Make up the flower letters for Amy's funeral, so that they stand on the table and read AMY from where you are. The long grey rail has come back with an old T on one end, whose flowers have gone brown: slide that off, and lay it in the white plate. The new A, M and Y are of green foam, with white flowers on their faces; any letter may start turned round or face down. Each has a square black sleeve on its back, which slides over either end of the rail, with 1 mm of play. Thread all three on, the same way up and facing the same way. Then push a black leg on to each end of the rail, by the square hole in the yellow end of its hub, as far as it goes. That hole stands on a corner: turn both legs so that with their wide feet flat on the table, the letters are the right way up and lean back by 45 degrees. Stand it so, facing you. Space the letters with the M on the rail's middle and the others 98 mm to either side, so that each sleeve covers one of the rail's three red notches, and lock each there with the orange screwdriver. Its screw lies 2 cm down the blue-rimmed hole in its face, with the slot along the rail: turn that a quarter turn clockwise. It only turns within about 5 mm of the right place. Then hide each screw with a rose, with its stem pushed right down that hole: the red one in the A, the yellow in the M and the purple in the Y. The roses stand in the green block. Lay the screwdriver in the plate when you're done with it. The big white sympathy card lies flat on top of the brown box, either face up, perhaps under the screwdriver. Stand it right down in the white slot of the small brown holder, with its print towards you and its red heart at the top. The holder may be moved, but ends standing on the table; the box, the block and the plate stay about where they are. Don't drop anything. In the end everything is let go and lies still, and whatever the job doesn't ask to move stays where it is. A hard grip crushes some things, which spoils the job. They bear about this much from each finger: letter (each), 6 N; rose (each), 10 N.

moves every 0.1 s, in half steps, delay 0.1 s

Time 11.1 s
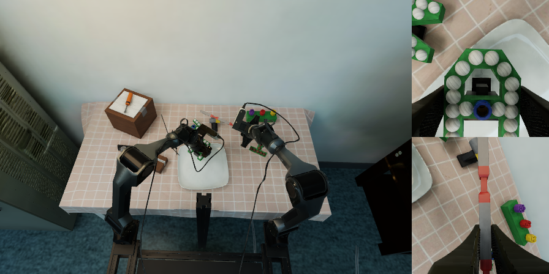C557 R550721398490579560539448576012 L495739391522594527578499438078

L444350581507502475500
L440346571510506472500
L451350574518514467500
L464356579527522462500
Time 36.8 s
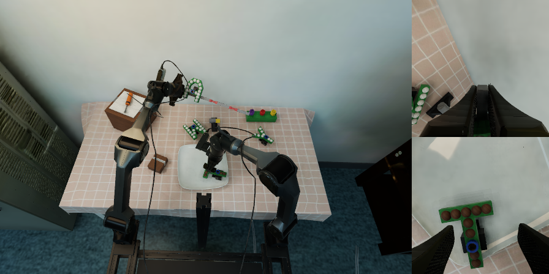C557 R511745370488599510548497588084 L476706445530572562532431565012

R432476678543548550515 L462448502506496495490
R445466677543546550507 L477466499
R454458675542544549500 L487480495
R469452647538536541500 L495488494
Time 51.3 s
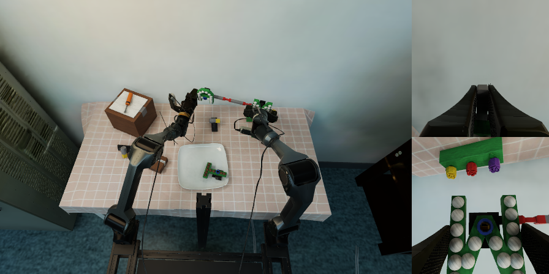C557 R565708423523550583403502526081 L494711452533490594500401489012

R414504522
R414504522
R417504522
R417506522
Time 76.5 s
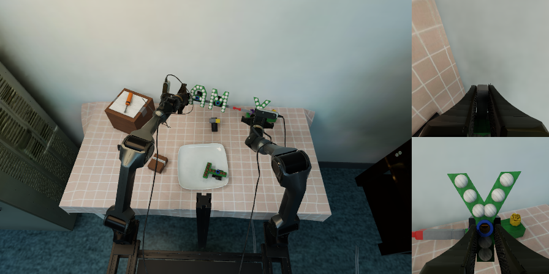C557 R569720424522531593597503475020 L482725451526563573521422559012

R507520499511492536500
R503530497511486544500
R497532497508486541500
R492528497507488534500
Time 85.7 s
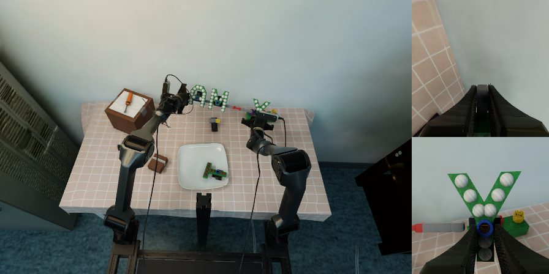C557 R568723424520531593597505478020 L482725451525563573522423559012

R505512506511490547500
R491516505512486552500
R478516506507488534500
R474512504502492517500
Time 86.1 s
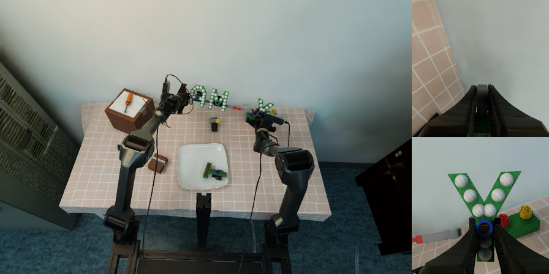C557 R569724425509528596593531482020 L482725451525563573522423559012

R477506505
R483502505
R484498504
R487494504
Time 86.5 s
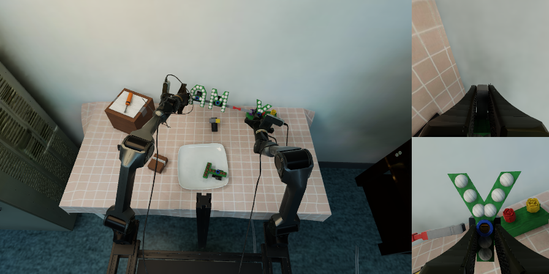C557 R567726425507529595593533483020 L482725451526563573522423559012

R490490504
R490484504
R491480502
R489476502
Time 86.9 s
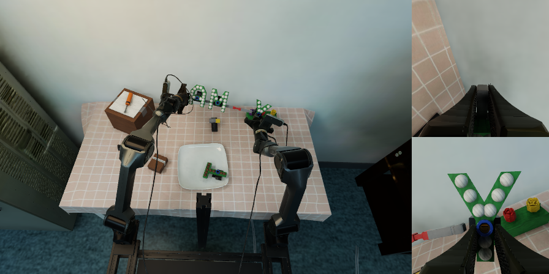C557 R567725425508529595593533482020 L482725451526563573522423559012

R486478502499498493500
R481482503496500484500
R477486505493502474500
R476490506490504466500
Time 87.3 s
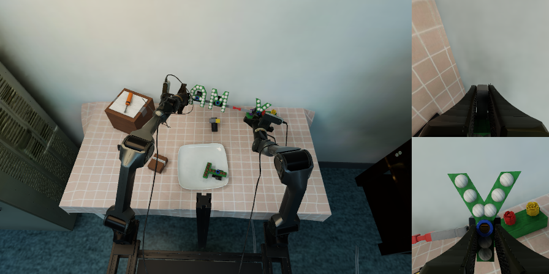C557 R566723425512529595595523481020 L482725451526563573522423559012

R476492506490504463500
R477496505489502464500
R481498503491500476500
R487500504496500487500
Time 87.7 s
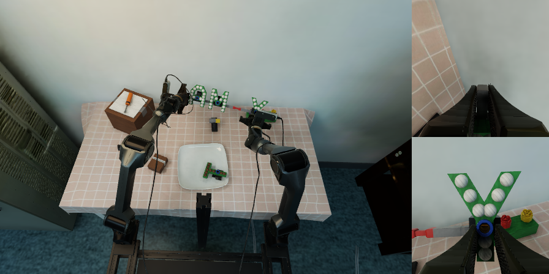C557 R564722425519532593597506478020 L482725451526563573522423559012

R491500502
R491498505
R491498505
R491498505
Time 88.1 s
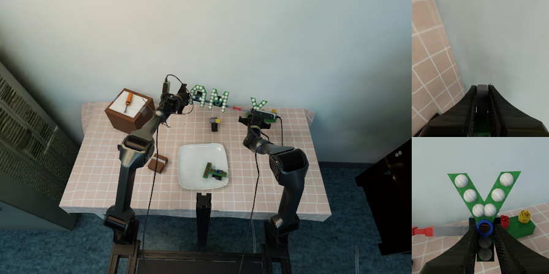C557 R564722425520531593597504478020 L482725451525563573522423559012

R493500504
R494500503
hold
hold
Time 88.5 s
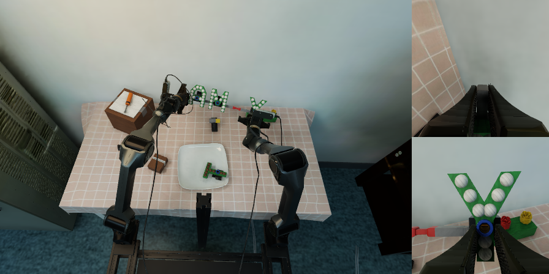C557 R564722426519531593598504478020 L482725451525563573522423559012

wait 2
R493500501
R484500504500498500500
R480500505500496500500
R479500503
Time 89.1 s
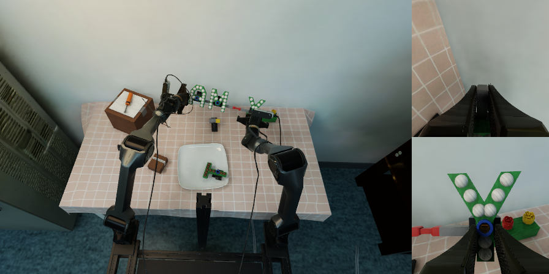C557 R561722427518531593598504480020 L482725451525563573522423559012

R486500502
R493500501
hold
hold
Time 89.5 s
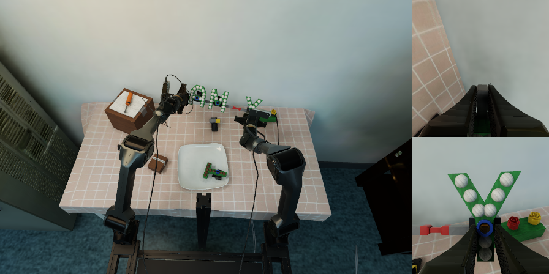C557 R559722427517531593598504480020 L482725451525563573522423559012

hold
R487500504
R471500507
R454498512
R443498514
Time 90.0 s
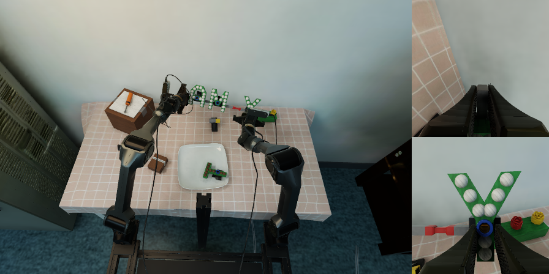C557 R555722428517531593598504480020 L482725451525563573522423559012

R441500516
R441500516
R453500513
R463500510
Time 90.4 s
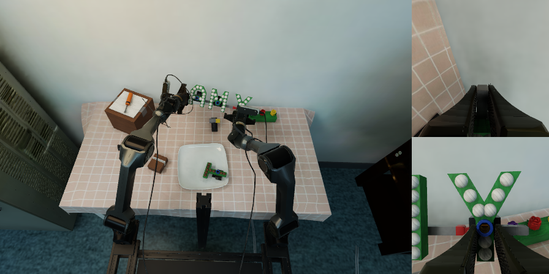C557 R544722431517531594598504481020 L482725451525563573522423559012

R480500505
R493500501
hold
hold
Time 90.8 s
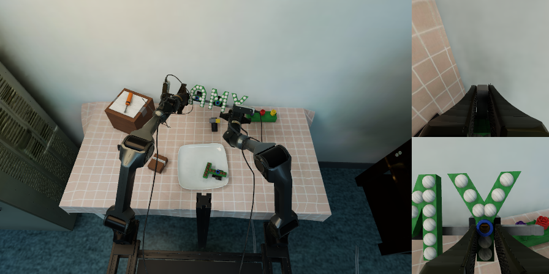C557 R543722432518531593598504480020 L482725451525563573522423559012

hold
R500502500500500500514 L510496499497502500490
R500502500500500500514 L518492499
R500502500499500501507 L516492499
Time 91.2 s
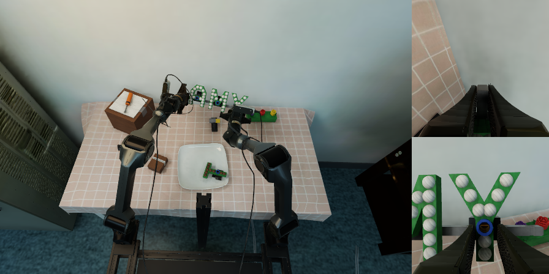C557 R543722432518531593598504480033 L482725452525564573522423560012

L511494498
R494494476 L506498497
R488488451
R471474426501492501500
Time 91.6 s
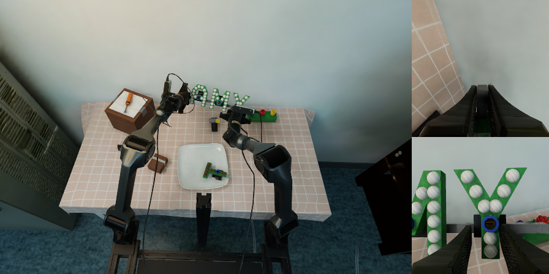C557 R541721427517532593598504481033 L483724451526564572522423560012

R459460416504488502500
R410444449507466505500
R370434486510444508500
R340434500506426503500
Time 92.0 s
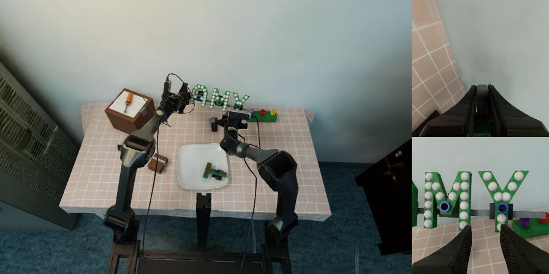C557 R530714420504529596600506495033 L484724451526564572522423560012

R322436495502414496500
R323446472495406477496
R332456453493404463500
R385482445489416440495
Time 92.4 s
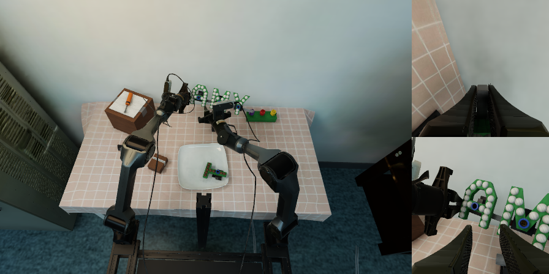C557 R496705418454533582587496550029 L484724451526564572522423560012

R434502449488434430500
R478512464490460441500
R535546487491480427500
R572576505494488408500
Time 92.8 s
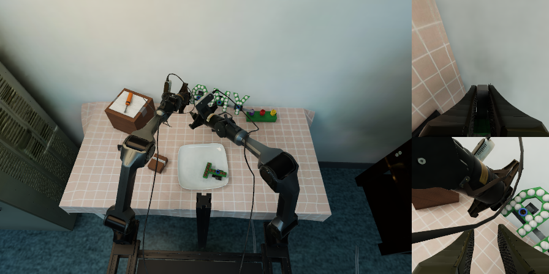C557 R491706412448552568567475570028 L484724451526564572522423560012

R615590525501500391500
R645592541504508383500
R659556553512518389500
R663520560520524395500
